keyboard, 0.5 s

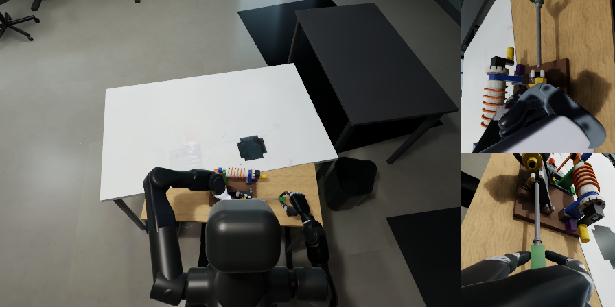R 238 1189 485, -75 56 34, 2 -50 86, 16, tips -22 108 163, -23 145 179, -27 98 112, -47 103 114, -64 103 107. L 58 1174 472, 50 62 60, -1 70 -71, 34, tips 48 107 158, 50 165 163, 42 111 103, 62 113 95, 77 117 89. Camera 1272, 0 85 52, 100 0 0

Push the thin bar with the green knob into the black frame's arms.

R> a1 s3 x16 L> d1 f8 w15 q1 l2 x34
